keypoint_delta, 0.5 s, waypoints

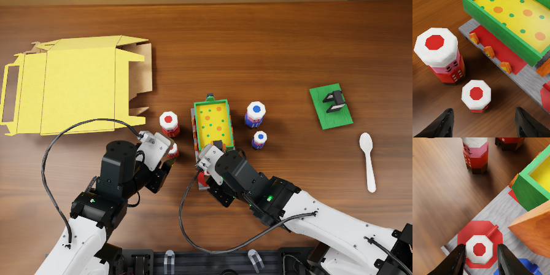R 11 837 180, -49 78 39, 63 1 78, 27. L -104 809 220, 44 66 60, 81 0 -59, 51. Camera 917, 0 95 31, 100 0 0

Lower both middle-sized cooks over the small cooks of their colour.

R524453496485488502496488515 L502519512507500491503500500
